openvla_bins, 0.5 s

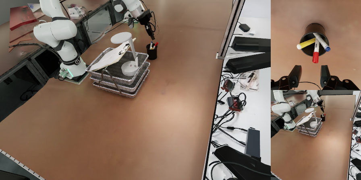R 127 -397 1088, 48 58 66, -2 -74 67, 38. Camera 739, -12 -67 -74

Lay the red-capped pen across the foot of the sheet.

133 128 138 128 130 131 147
